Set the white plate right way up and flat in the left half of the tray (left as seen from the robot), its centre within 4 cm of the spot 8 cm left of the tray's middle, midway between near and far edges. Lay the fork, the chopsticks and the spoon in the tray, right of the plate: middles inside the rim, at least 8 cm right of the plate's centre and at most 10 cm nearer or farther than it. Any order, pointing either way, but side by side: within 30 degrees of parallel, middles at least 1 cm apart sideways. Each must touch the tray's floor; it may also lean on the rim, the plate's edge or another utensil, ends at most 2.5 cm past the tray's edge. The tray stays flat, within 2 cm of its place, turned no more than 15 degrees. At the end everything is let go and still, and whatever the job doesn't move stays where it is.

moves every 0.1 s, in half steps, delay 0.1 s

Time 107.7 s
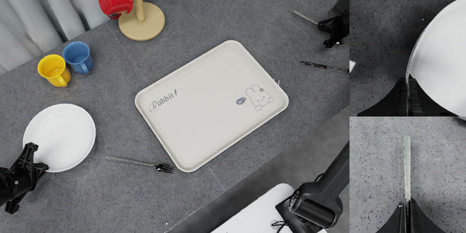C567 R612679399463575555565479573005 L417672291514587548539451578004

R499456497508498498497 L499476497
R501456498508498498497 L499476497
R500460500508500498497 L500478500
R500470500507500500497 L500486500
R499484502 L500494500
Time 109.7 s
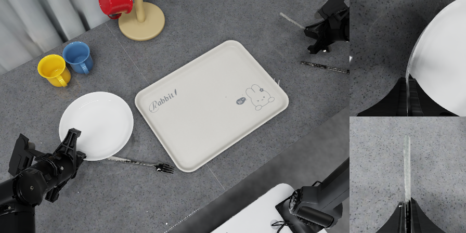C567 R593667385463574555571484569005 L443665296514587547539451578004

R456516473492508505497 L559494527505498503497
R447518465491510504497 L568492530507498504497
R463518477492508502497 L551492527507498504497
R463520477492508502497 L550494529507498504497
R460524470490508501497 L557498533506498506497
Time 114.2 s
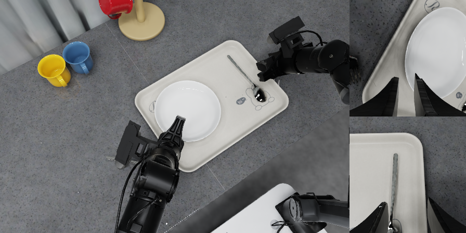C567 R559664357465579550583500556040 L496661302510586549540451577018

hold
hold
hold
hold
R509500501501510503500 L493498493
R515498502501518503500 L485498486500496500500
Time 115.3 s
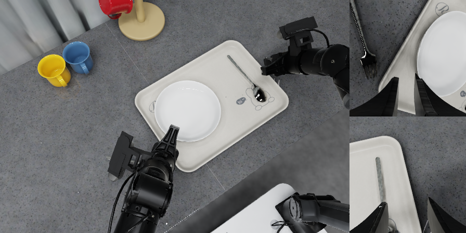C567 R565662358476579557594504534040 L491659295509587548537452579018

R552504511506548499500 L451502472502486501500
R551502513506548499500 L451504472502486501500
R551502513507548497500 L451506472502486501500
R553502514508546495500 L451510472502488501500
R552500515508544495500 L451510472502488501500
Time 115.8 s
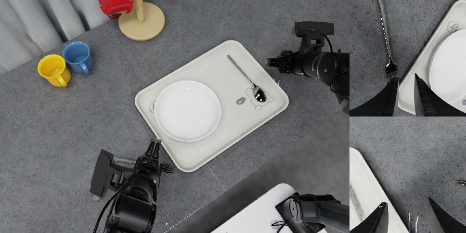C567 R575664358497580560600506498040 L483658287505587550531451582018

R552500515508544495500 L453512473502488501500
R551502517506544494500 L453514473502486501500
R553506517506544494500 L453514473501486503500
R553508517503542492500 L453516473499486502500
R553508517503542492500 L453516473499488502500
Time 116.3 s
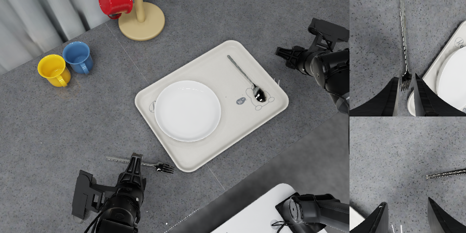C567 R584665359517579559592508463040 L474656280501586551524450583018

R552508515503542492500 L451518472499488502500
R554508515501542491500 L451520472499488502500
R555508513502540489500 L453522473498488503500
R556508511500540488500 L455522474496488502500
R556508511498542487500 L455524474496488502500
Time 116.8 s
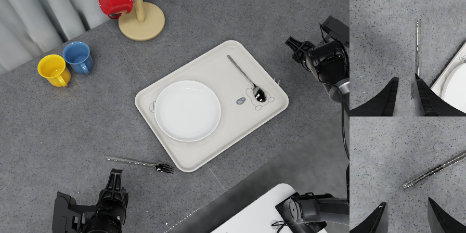C567 R593667361535579549572511431040 L465656271497585552518449584018

R557508510498542487500 L453524473496488502500
R559508508498542487500 L454526472496488502500
R561508505497542486500 L454526472496488502500
R565508505497542486500 L454526472494490501500
R564508502495540485500 L458526476494490501500
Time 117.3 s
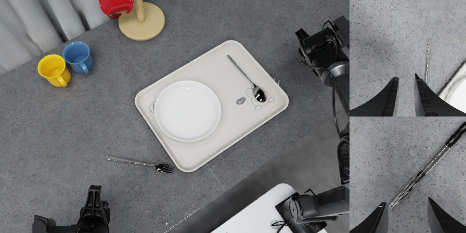C567 R600671363547581535544512411040 L456655264493585553510448585018

R561504500495536485500 L463526480494492501500
R554500496494528482500 L470528484493492500500
R545494495494516482500 L479528492493496500500
R542492493494514482500 L483530494493496500500
R542492493494512480500 L484530495492496502500
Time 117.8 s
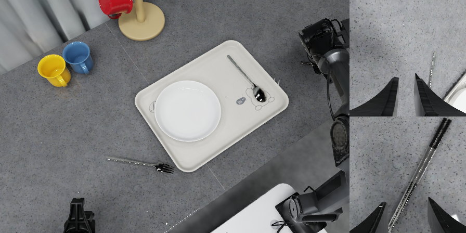C567 R605674364552582524526512404040 L451655260490584553507447585018

R542494493494514482500 L483530494492496502500
R542494493494514482500 L482528496493496500500
R545492492493514481500 L480530495491496499500
R541492490493512481500 L482530496491496499500
R537488490493508481500 L487530499491496499500
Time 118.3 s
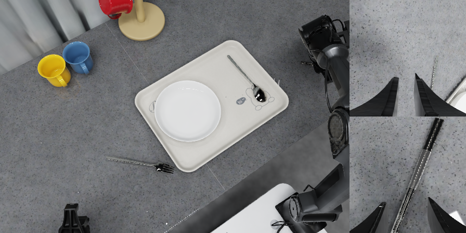C567 R607676365553582519516512402040 L448655257489584553505447584018

R532486489493502481500 L492530502490498501500
R532482489493500481500 L495530504490498501500
R531482488493498481500 L495530504490498501500
R530484490493498481500 L495530504491498499500
R530484490493498481500 L495530504491498499500
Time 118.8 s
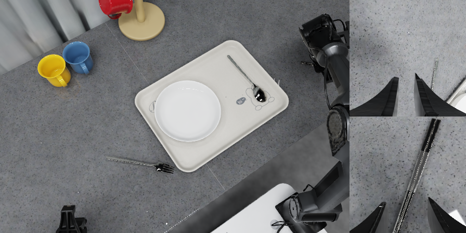C567 R608677364554582516513511401040 L447655257489584553504447585018

R527484491494498482500 L495528504491498499500
R522486495495498485500 L495520504494498501500
R514492497497498489500 L495512504
R508496498499498494500 L498504503
hold
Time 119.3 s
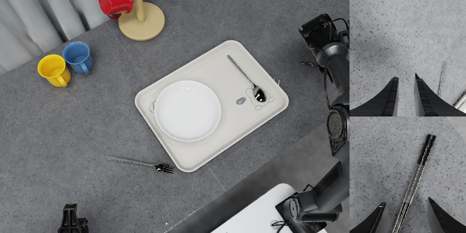C567 R612675364560579515514508401040 L447659257488586550504450587018

hold
hold
hold
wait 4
R511514502494500510500
R520528503489500521500
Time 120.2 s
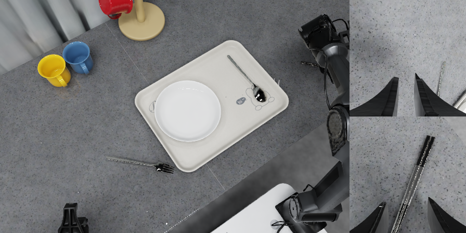C567 R612675363560579514514507401040 L447659257488586550504450586018

R525540506486498531500
R521548508483498534500
R513544510489498526500
R505536510495498516500
R500528507499500509500
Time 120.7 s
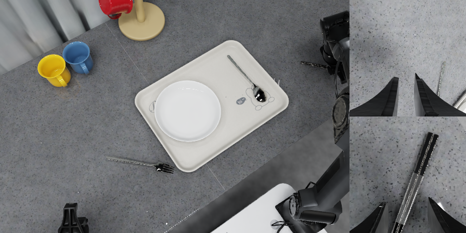C567 R618683363547588505514499401040 L447659257488586550504450586018

R501522510503500507500
R496518510504500505500
R493516507504500505500
R491514506503500507500
R492512505
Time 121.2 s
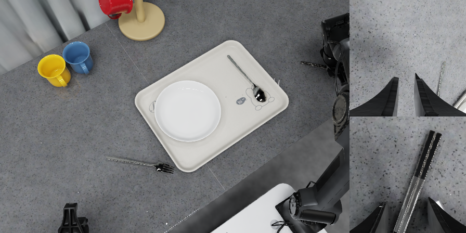C567 R619685363546588505514499401040 L447659257488586550504450586018

R492512505502500504460
R492512505502500504460
R490512505501500506476
R491514504501500506490
R491512504501500506490
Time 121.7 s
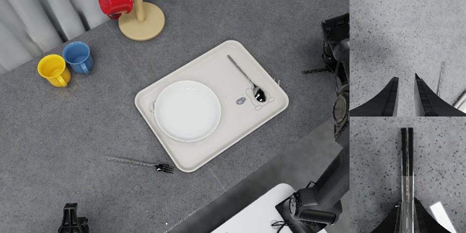C567 R619685364547588506514500401011 L447659257488586550504450586018

R492512502501500506490
R491490499502500504490
R491468495503500502490
R488436485509500501490
R486406477513500498490
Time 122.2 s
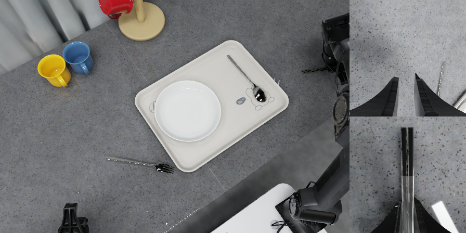C567 R619684364545589508514502401011 L447659257488586550504450586018

R491414480512502496490
R496440488508500495490
R498466496
R499476497
R500476500
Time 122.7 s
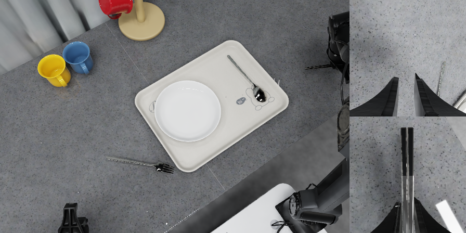C567 R617676362545588511513505401011 L447659257488586550504450586018

R500476500
R500478500
R502482501
R503488502
R503494502
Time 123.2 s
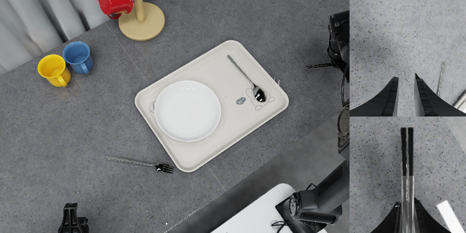C567 R617674362546588512514507401011 L447659257488586550504450586018

R503498502
hold
hold
hold
hold
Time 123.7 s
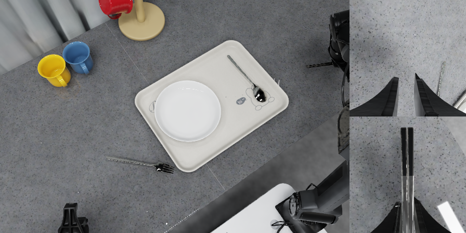C567 R617673362546588513514507401011 L447659257488586550504450586018

R489496498500492500490
R480494497498482499490
R464492494498468499490
R449492494498458499490
R443494497498452499490
R437496499500450500490
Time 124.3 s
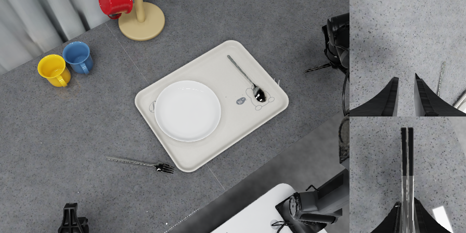C567 R612670360545587519531504405011 L447659257488586550504450586018

R436500500499450502490
R433502501499450502490
R432504503501450503490
R431506502501448503490
R431506502501448503490
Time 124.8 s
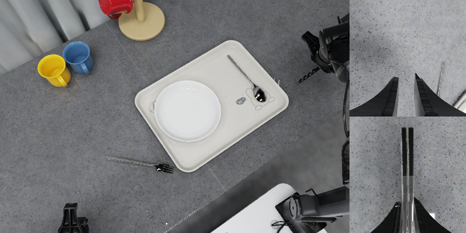C567 R601668358538587532562502422011 L447659257488586550504450586018

R430506503501448503490
R429508505501450503490
R429508505501450506490
R427508504501450506490
R426508506501450506490
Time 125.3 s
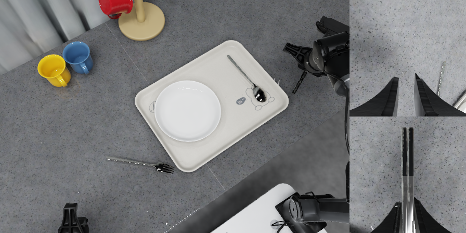C567 R588667355524588541587499452011 L447659257488586550504450586018

R425510508501450506490
R425510508501450506490
R423510506502450508490
R423510506502450508490
R421510505502450508490
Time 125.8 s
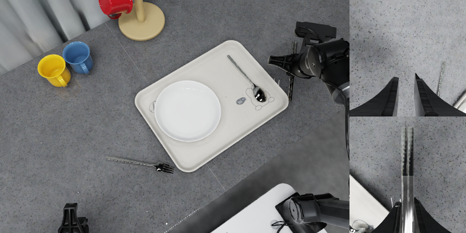C567 R578667353511589544598497482011 L447659257488586550504450586018

R420510507502450508490
R420512507502452508490
R420512507501452510490
R419512506503452511490
R419514506501452510490
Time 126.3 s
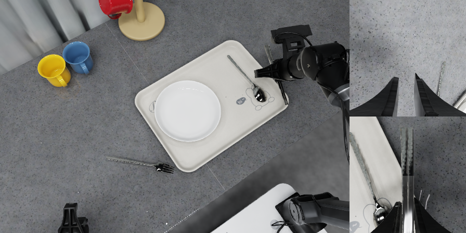C567 R566668351496590543598495519011 L447659257488586550504450586018

R419518506500454512490
R420522507500454512490
R413538507497462512490
R409552507497470512490
R428544510499484513490
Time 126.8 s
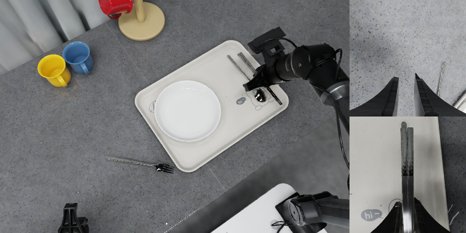C567 R552671349482591537584495555011 L447659257488586550504450586018

R447558510500496514490
R459574510499504516490
R467570512499506516490
R471556513498508515490
R477532514499508513490
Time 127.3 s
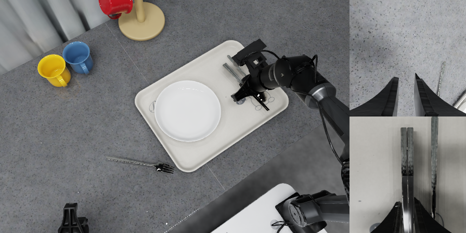C567 R548681348479591535581496559011 L447659257488586550504450586018

R478518512500508514490
R479514511499508513490
R479514511499508513490
R479512511499510513516
R479512511499510513516
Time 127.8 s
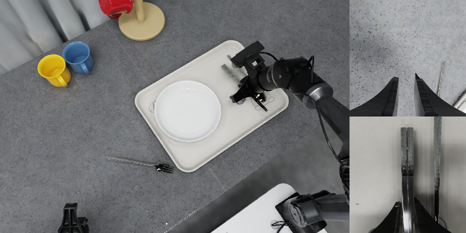C567 R548683349479591536581496559013 L447659257488586550504450586018

R483510508500508512511
R489508503499506509500
R493506500497504505500
hold
R500458500
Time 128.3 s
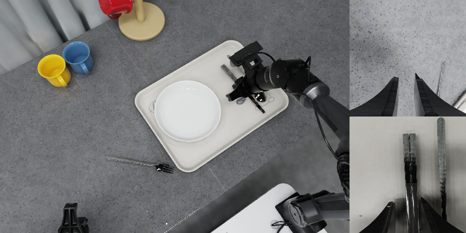C567 R545684350476590536583500556025 L447659257488586550504450586018

R500412500
R484380483500500500515
R473366467503500499515
R481408470502500497507
R494452480
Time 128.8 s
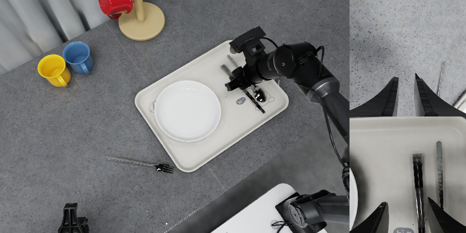C567 R541667349474589536583502555039 L447659257488586550504450586018

R508482491
R509490496
R508490498
R508488498
R506490499
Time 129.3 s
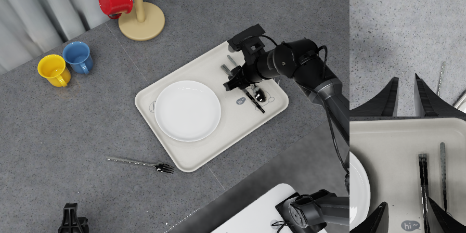C567 R540664347475590536583501555040 L447659257488586550504450586018

R503492499
R503496499
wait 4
R489502498500496500500
R462508488500488500500
R422514470502476501500
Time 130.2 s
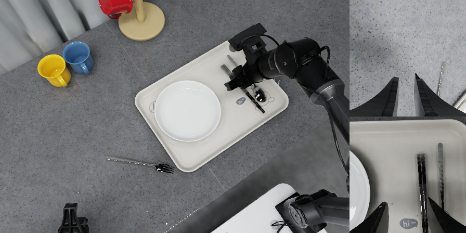C567 R540663346475590536583500556040 L447659257488586550504450586018

R382520451503462502500
R354528428504454505500
R338536404504446505500
R332542380504442505500
R340542359503440507500
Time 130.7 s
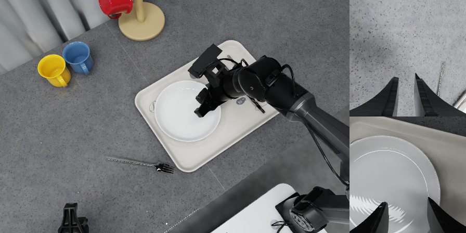C567 R510667328461588527557500582040 L447659257488586550504450586018

R357540348505444508500
R379536345505448508500
R403530357502454508500
R429524383501464506500
R454518422501476506500
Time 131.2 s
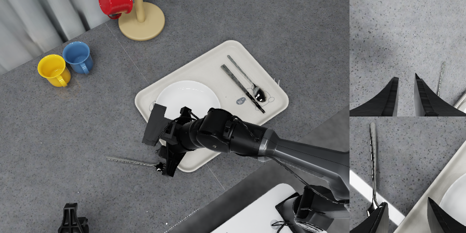C567 R487672297450586511522500598040 L447659257488586550504450586018

R475514461501488503500
R487512490
R493510500
R493508500
R494508501
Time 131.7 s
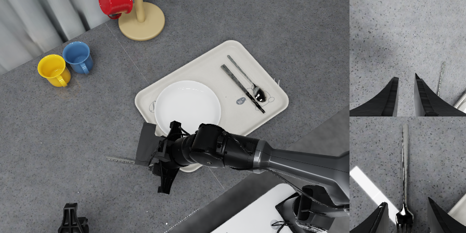C567 R485673292449586509517500599040 L447659257488586550504450586018

R494508501
R494506501
R497504501
hold
hold
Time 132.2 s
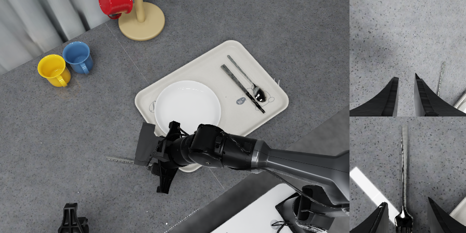C567 R484674293449585509517500599040 L447659257488586550504450586018

hold
R486516500499502494500
R472532504497502489500
R464542506497502486500
R465544507496502483500
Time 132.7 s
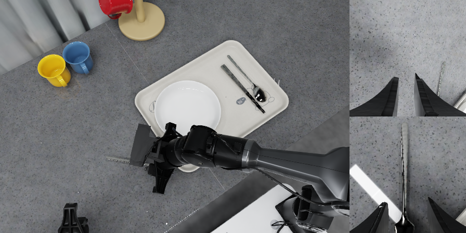C567 R480679293453588508517500598040 L447659257488586550504450586018

R475534506498500487500
R485526505500500493500
R491516504
R491508504
R493508503
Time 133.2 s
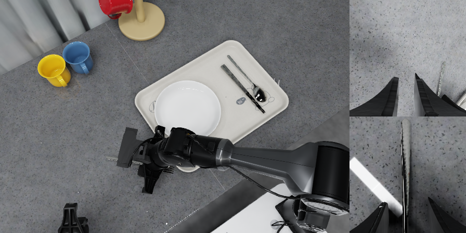C567 R476685294457590507517500599040 L447659257488586550504450586018

R501510503
R504512500
R507512500
R508512498499500494461
R510512499499500494461
